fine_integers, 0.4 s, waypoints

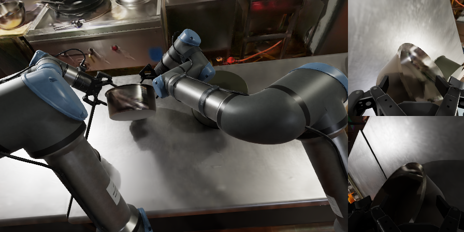R 662 226 145, -9 64 -76, -32 -74 -59, 88. L 633 383 147, 13 -63 -76, 57 -58 58, 88. Camera -18 -7 827, 61 12 -78, 7 -99 -10
66207,22553,14539,-24238,3548,2555,8760,63250,38268,14726,23109,7928,-1211,8760

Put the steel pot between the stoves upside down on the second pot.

67248,23199,14338,-24279,3938,3684,8756,64663,38082,14304,22898,8389,-2478,8760
